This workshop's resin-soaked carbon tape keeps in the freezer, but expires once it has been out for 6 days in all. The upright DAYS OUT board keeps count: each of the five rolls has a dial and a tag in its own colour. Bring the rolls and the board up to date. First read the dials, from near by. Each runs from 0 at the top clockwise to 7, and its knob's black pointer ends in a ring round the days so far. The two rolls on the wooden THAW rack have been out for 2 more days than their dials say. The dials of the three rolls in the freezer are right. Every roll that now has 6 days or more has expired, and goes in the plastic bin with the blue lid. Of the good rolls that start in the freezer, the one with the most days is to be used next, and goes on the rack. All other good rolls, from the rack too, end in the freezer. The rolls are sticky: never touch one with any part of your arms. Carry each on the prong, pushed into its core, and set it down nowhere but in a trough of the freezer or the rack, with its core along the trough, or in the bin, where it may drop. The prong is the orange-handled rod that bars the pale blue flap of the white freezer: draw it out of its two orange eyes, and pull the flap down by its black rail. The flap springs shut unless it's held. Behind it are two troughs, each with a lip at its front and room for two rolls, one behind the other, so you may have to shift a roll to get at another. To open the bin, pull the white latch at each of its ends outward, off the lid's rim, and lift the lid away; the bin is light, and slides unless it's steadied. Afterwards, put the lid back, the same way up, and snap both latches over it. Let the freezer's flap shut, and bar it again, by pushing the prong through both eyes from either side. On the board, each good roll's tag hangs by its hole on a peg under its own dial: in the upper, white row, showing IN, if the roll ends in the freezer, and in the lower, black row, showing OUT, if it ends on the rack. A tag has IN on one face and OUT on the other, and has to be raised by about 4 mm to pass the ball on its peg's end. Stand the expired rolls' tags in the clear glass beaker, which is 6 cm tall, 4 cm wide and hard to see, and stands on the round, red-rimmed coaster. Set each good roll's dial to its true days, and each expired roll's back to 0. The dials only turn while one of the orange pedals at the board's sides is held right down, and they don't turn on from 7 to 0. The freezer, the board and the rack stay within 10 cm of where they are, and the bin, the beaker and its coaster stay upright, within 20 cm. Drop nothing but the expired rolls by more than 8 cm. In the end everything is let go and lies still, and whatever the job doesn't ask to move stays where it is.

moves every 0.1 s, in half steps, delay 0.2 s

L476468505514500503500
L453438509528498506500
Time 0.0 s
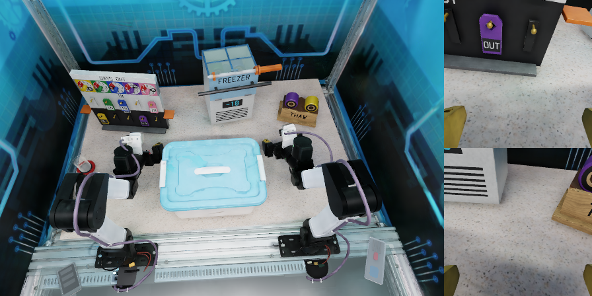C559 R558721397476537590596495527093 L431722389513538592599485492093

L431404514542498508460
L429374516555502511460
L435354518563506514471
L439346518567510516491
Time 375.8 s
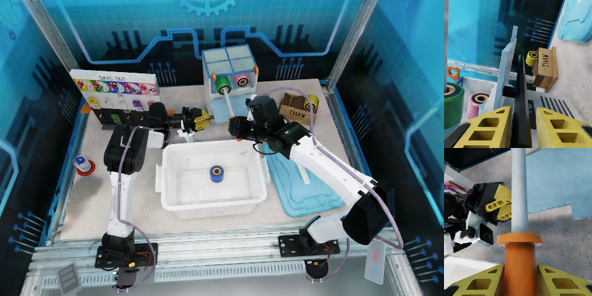C559 R513681379450562560584550519021 L492704407600497508504598480018

R537510442494502496490
R553512443492502496490
R574510470492506496490
R587510493494510496490
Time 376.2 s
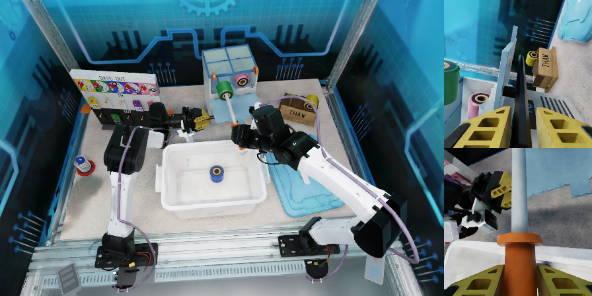C559 R516679370448561561584551520021 L492704407600497508504598480018

R586514509492512496490
R584520505492508496490
R580520499492502496490
R570520494492498496490
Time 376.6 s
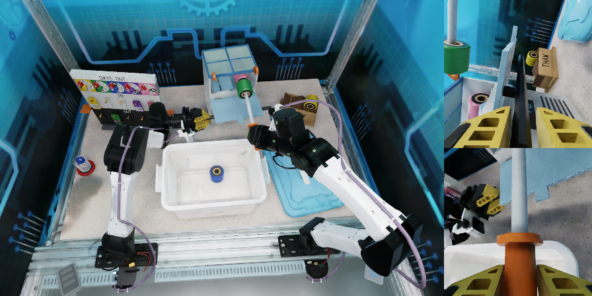C559 R531677371455559567585552511021 L492704407600497508504598480018

R568518504492498498490
R565522512492500500490
R557524513492500502490
R551526525494504504490
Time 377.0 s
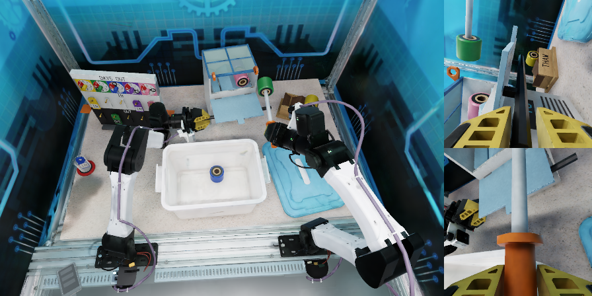C559 R545677374460559570585553504021 L492704407600497508504598480018

R544524539496508508490
R541522550498510508490
R536530566499514510490
R534540574499516510490
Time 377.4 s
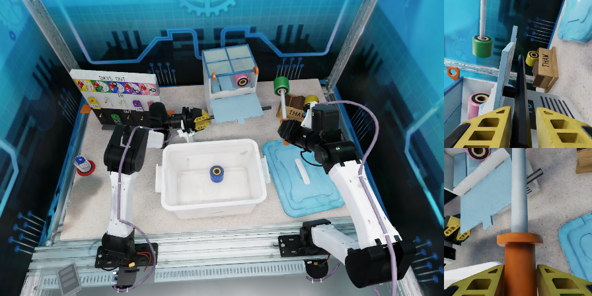C559 R555680378466560573584554494021 L492704407600497508504598480018

R526538566499514510490
R520540571501516512490
R515540579503520512490
R512534571505518510490
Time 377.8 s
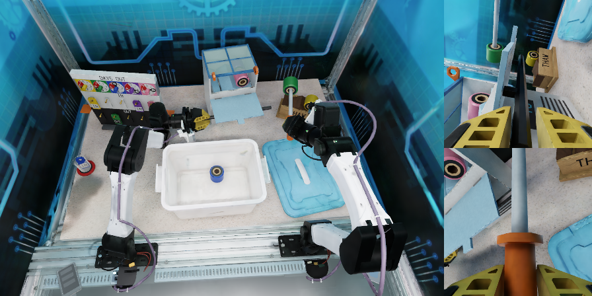C559 R560686386471560574581557486021 L492704407600497508504598480018

R514536577507522510490
R511536583509524511490
R510528575510520509490
R508532565510516507490
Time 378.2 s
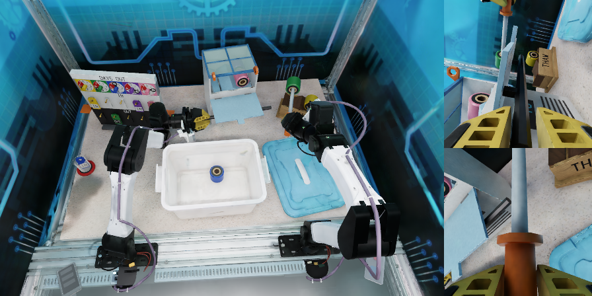C559 R561692396475558577577561479021 L492704407600497508504598480018

R503530552512510507490
R501536544510506505490
R500546536506504502490
R498548528
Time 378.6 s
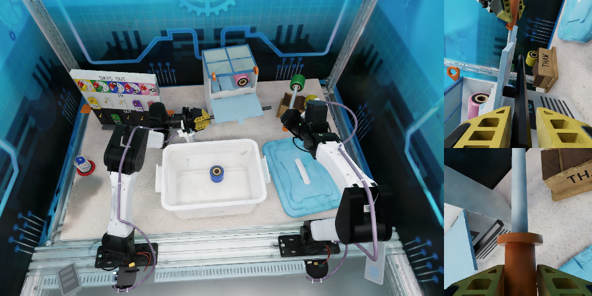C559 R562697403479555581573564475021 L492704407600497508504598480018

R499544524
R499534520
R499530518
R499528514500500500490
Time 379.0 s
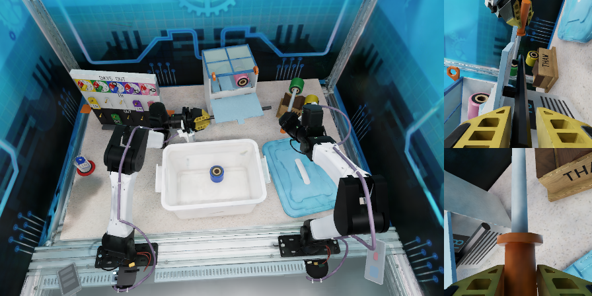C559 R562703404480555581573564475021 L492704407600497508504598480018

R499532512
R499534510
R502538508496498500490
R502538508
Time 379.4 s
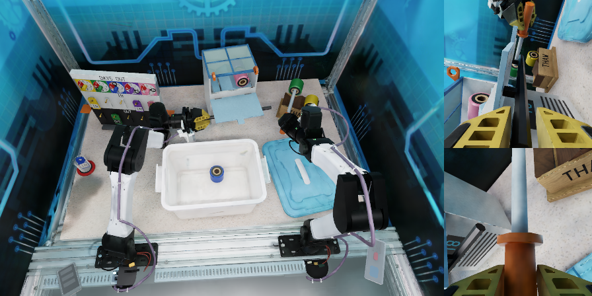C559 R562705405480554582573564475021 L492704407600497508504598480018

R502532508496498500490
R502526508
R502522508
R500520508
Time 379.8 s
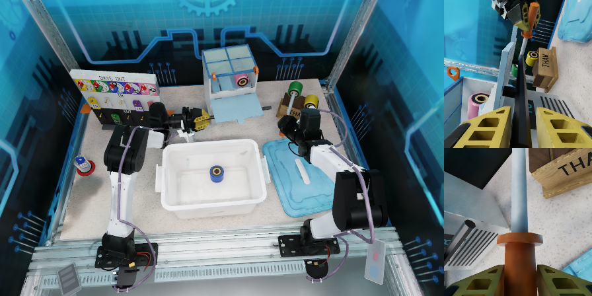C559 R562708404480555581573564474021 L492704407600497508504598480018

R500520508
R500518506
R500510502
hold
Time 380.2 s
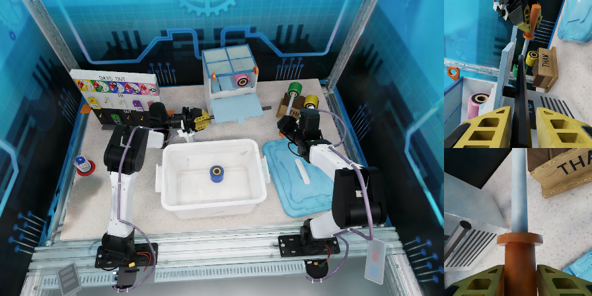C559 R562710405480556580573563474021 L492704407600497508504598480018

hold
hold
hold
hold
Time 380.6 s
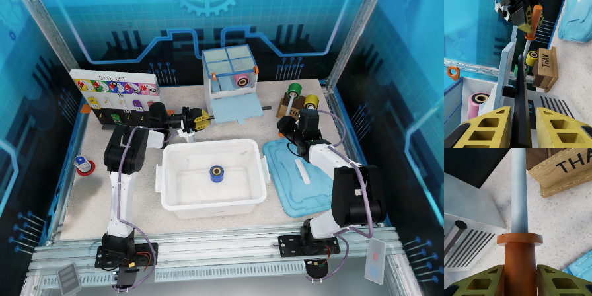C559 R562710405480556580573563474021 L492704407600497508504598480018

hold
hold
hold
hold
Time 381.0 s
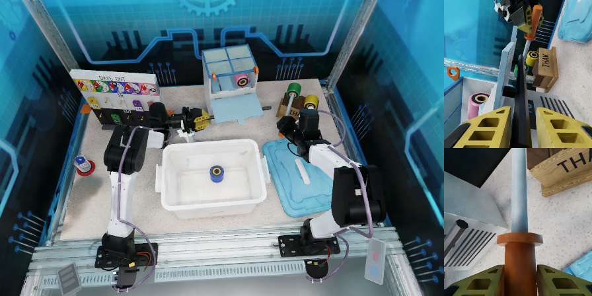C559 R562710405479556580573564474021 L492704407600497508504598480018

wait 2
R500508504
R500514506504500500490
R500522506
R502526506
R502524506
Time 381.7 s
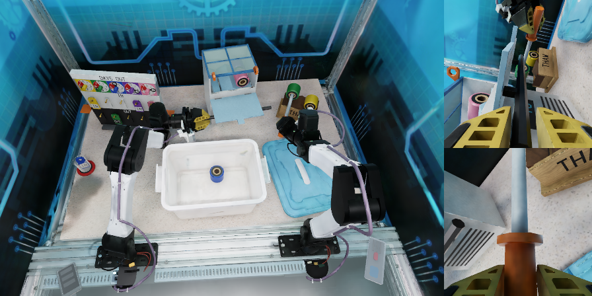C559 R562713405479556580573563474021 L492704407600497508504598480018

R502518508
R502510508
R502506508504502502490
R502506506
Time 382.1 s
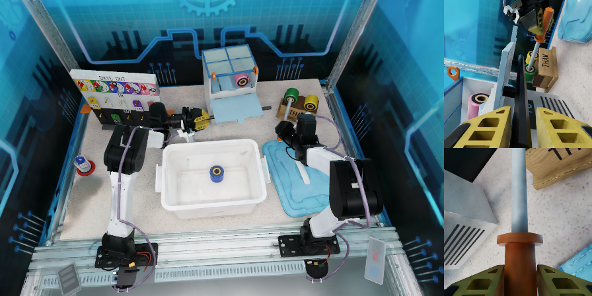C559 R562718405479557580573563474021 L492704407600497508504598480018

R502506504
R502512502
R502514502
R502512502500502500490
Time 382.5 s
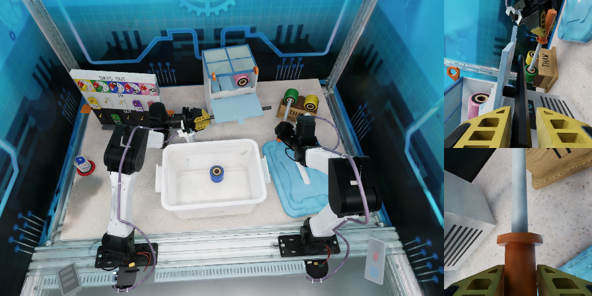C559 R562720406479556580573563475021 L492704407600497508504598480018

R502508500
R502506498
R502506498
R502506498
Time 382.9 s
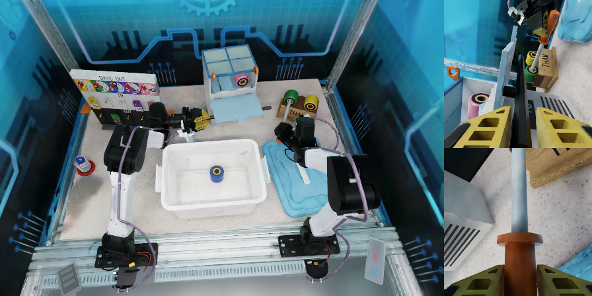C559 R562721406479555581573564475021 L492704407600497508504598480018

R502506498
R502506498
R502506498
R502506498
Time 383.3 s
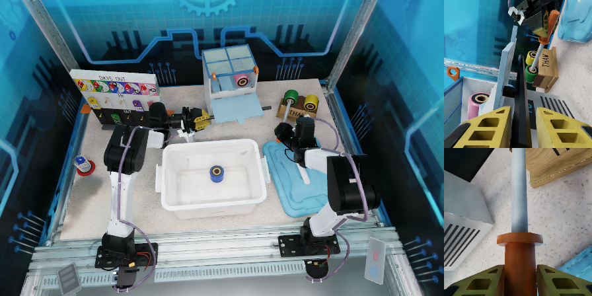C559 R562721406479555581573564475021 L492704407600497508504598480018

R502504498
R502504498
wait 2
R498502492496500502490
R497500486
R495500480
R493496476
R492490469
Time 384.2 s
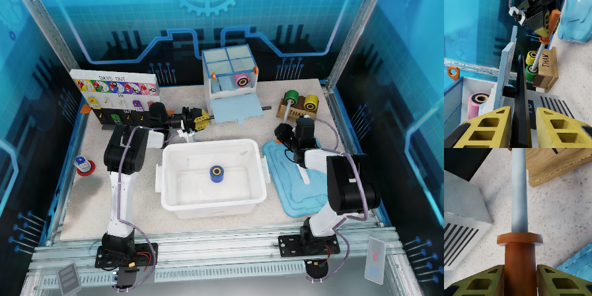C559 R562722405479556580573563474021 L492704407600497508504598480018

R490490465
R488490461
R486490461
R488492461
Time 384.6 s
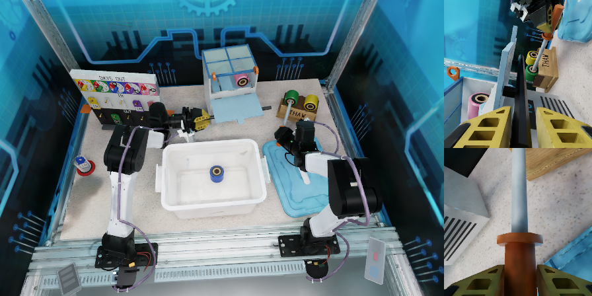C559 R561722401479556580573563475021 L492704407600497508504598480018

R488492461
R488494461498506502490
R488496459496506502490
R487496451496504500490
